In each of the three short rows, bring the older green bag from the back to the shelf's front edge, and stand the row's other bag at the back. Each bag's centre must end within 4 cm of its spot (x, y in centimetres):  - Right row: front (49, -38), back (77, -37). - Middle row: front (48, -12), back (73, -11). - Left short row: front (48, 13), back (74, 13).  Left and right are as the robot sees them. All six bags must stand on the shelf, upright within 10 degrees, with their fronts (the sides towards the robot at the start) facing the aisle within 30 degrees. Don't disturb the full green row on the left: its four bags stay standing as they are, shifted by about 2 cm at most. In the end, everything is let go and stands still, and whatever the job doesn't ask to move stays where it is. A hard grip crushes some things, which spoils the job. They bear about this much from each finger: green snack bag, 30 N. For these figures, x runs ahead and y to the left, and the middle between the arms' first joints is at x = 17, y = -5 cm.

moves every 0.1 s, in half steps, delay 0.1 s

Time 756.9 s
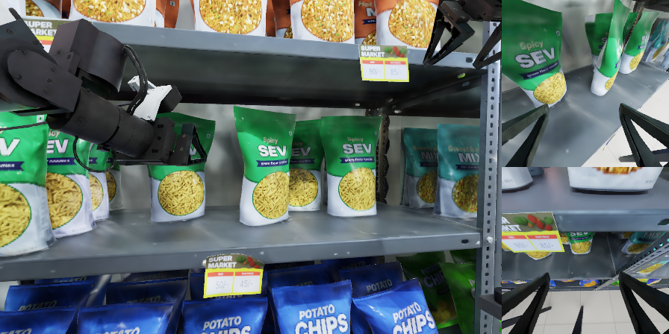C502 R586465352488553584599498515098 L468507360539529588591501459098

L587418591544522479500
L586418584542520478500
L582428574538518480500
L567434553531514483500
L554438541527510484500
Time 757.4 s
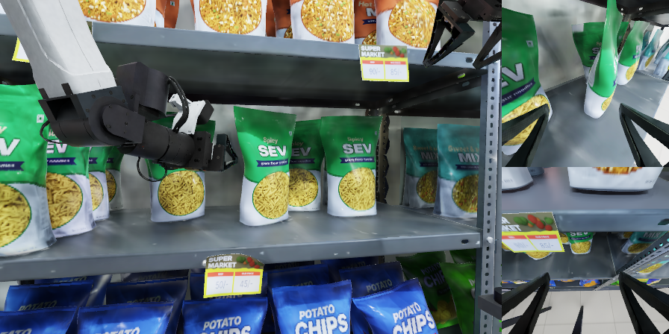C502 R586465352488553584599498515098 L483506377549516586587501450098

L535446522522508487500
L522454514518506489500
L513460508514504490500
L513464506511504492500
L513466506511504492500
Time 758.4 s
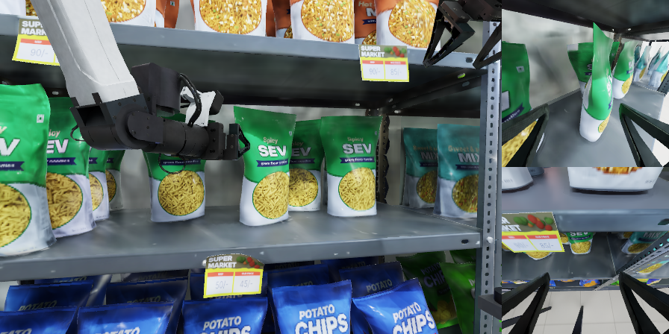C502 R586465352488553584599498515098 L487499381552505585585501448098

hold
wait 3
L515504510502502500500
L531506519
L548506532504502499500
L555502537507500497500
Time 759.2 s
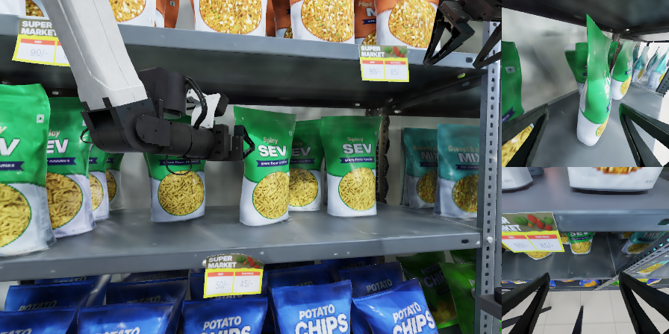C502 R586465352488553584599498515098 L492500383555505583584501445098

L545496533507496497500
L534496526505494497500
L526494512505492497500
L524494504505490497500
L530500489504490499500
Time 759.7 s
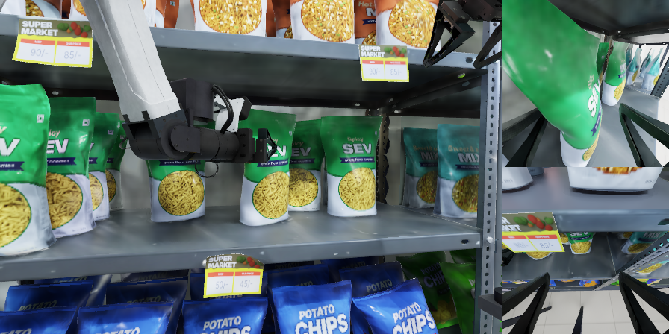C502 R586465352488553584599498515098 L503500386558501581581501442098

L536500477504490499500
L531504472505488497500
L525512470505490497500
L506522487502490498500
L488532502500490500500
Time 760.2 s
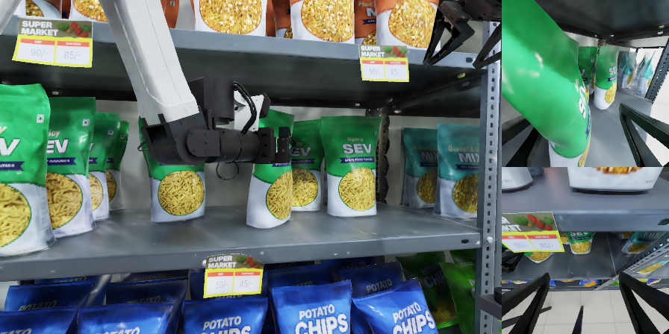C502 R586465352488553584599498515098 L513499380558496581582501442098

L473542520497490504500
L469548530497490504500
L469556540495492505500
L470550546497492504500
L478526537
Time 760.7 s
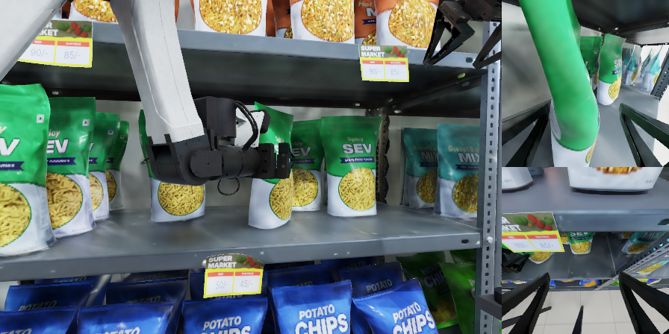C502 R586465352488553584599498515098 L510509384555500584584501445098

L485518528
L490518523
L492524523
L489526520
L487518516
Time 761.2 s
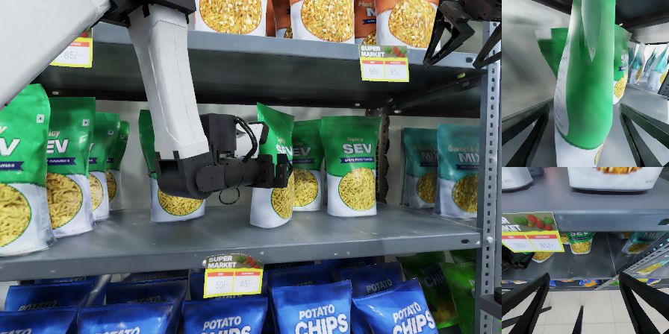C502 R586465352488553584599498515098 L511512388555498583583501445098

L488514514
L489514517
L489520517
L489524517
L488524514
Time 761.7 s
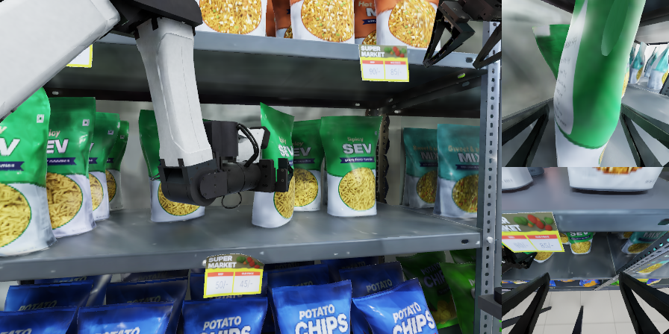C502 R586465352488553584599498515098 L512514389555497583583501445098

L486516512
L486512510
L484510510
L484510510
L484510510
L487508508
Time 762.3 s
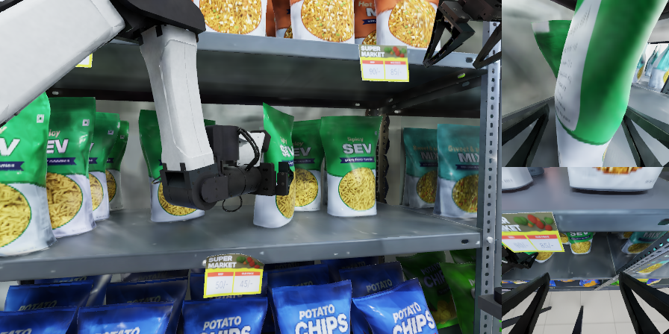C502 R586465352488553584599498515098 L511516390555498584584501445098

L491506507
L495506503
L496504501
L496504501
L496504501
L498504502
L498504502
L498504502
L498504502
L498504502
L498504502
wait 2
L498502500498500502495
L498502500498500502495
L500500500498500502490
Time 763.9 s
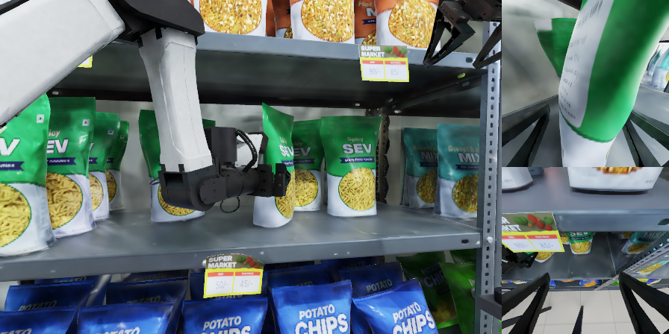C502 R586465352488553584599498515098 L511516391554498584584501446095

L500500500498500502490
L500500498498500502490
L500498498500500500490
L500498498500500500490
L500498498500500500490
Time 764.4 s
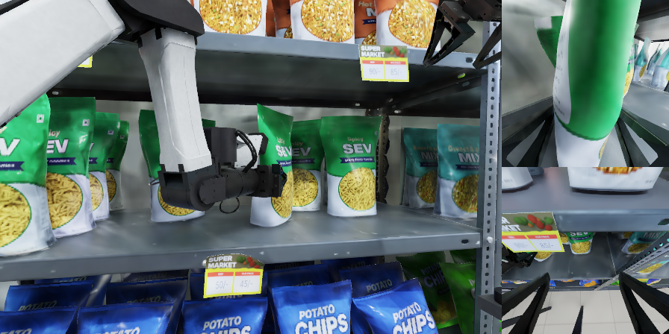C502 R586465352488553584599498515098 L510517391554499584584501446078

L500498498500500500490
L500496498500500500490
L500498498500500500490
L500498498500500500495
L500498498500500500495
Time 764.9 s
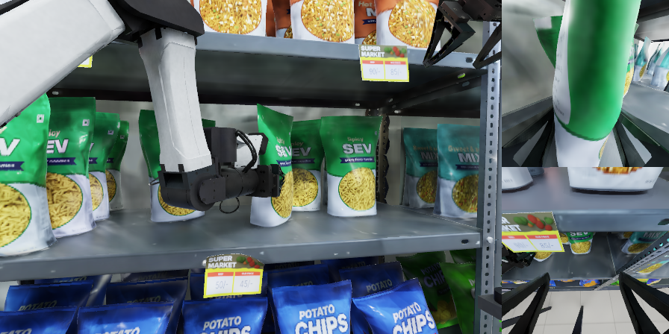C502 R586465352488553584599498515098 L510517391554499584584501446072

L500498498500500500495
L500498498500500500505
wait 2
L513494496500506500500
L527490494500512500500
L551488488500524500500
L571486485500532498500
L601486477500546498500
L620488470500554498500
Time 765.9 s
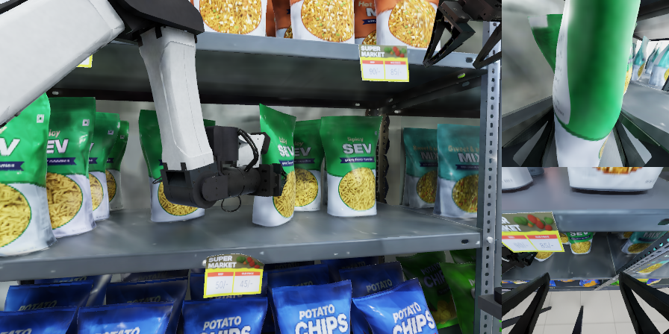C502 R586465352488553584599498515098 L513517392557500582582501443072

L640490461503562496500
L651492455503564496500
L653494455503564494500
L651494453503564494500
L648496450503564494500
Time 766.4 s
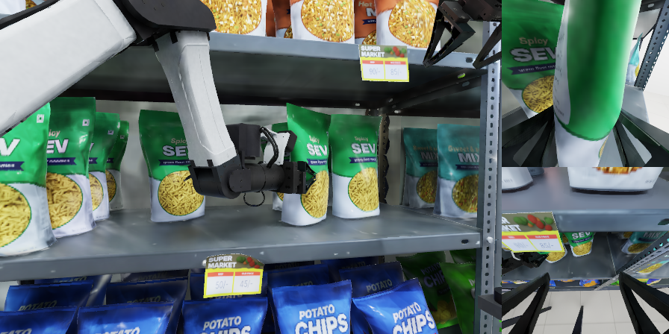C502 R586465352488553584599498515098 L532516391576503565565501424072

L642496447503564494500
L632494446503562492500
L624496445501560492500
L614496445501558492500
L608494446501556494500
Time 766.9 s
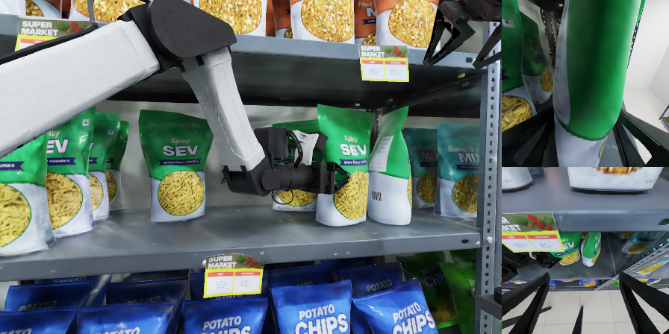C502 R586465352488553584599498515098 L554516389591502540540501408072

L598494445501556494500
L592496446501554494500
L583498446501550492500
L577500447501548492500
L569500450499544494500
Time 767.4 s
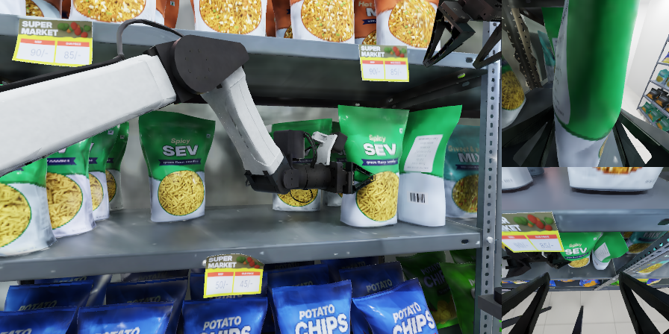C502 R586465352488553584599498515098 L567516387598501519519500402072

L560502451499540494500
L552504452499536496500
L550506453499532496500
L543506456499528496500
L539508458499526496500
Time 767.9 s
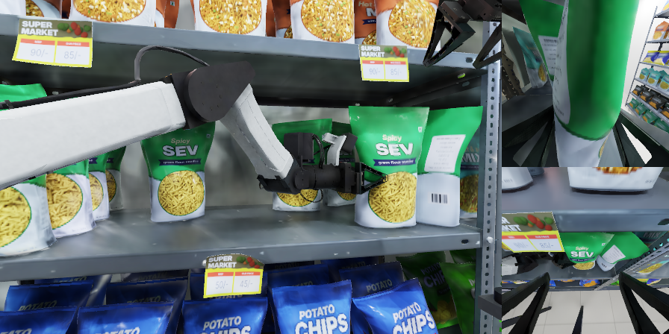C502 R586465352488553584599498515098 L573516385600500506506500400072

L533508459499522496500
L526508462499518496500
L524508463499516496500
L524508463499516496500
L524506463499516496500
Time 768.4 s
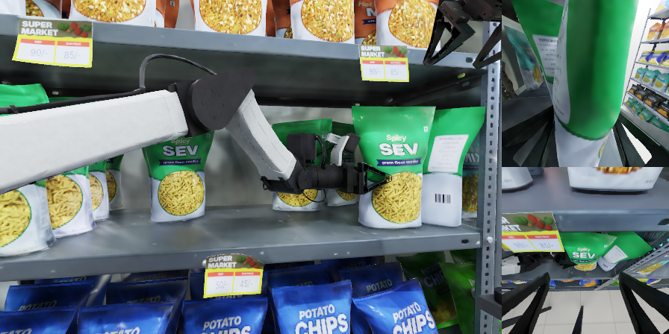C502 R586465352488553584599498515098 L574516384600500502502500400072

L520508465498514498500
L515506472498510498500
L507506483498506498500
L498506498
L493506509
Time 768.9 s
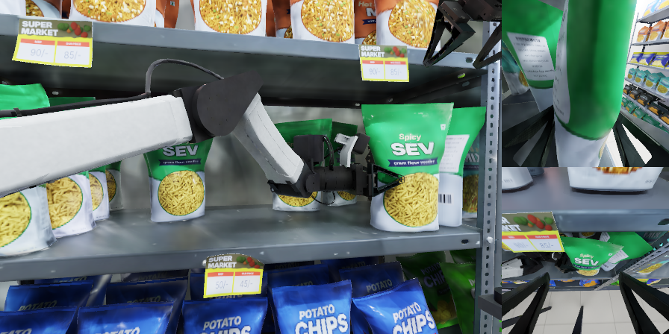C502 R586465352488553584599498515098 L578517378600498495495500400072

L492506513
L492506511
L494504511
L497504508
L497506506
L497504506
L497506506
L497504506
R500500500500502502500 L497504506500498502526
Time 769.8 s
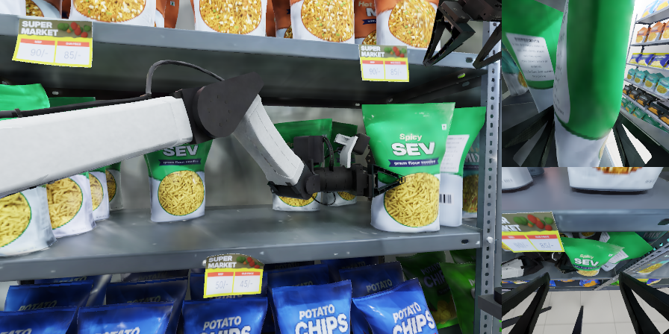C502 R586465352488553584599498515098 L578517378600497495495500400072

L497504506500498502526
L479504507500498502515
L460504508
L432500506502498498500
L414472505507498493500
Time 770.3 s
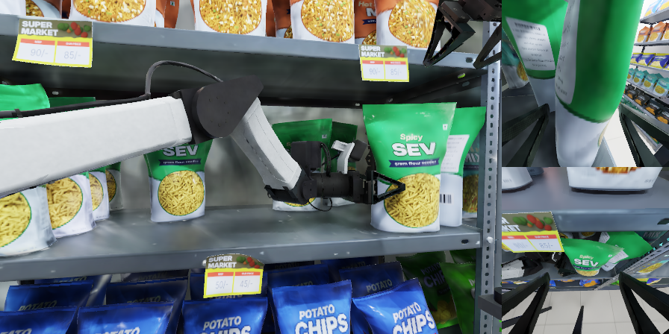C502 R586465352488553584599499515098 L575523379600501496496494400097

L395424496515492484500
L384380490524488475500
R489506504502498502500 L379358473531476472500
R481512507504494503500 L378360463535466473500
R461524514510488502500 L384372453534458479500
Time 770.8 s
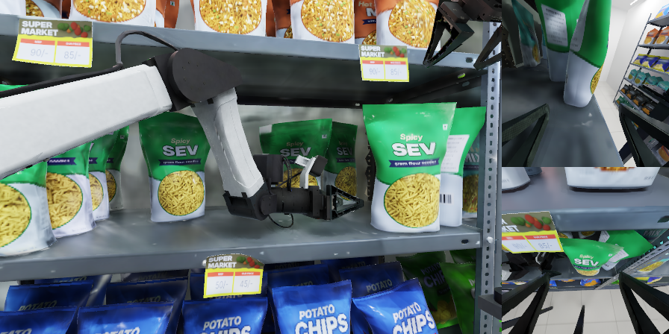C502 R585466352487553584599500515098 L551529376600504504505486401097

R452526519514486500500 L389378458533450483500
R444526524520486501500 L388376468532444491500
R445522528526490502500 L380374475531440497500
R445518528530494505500 L374372480530438501500
R447510528531498507500 L370380479525438506500
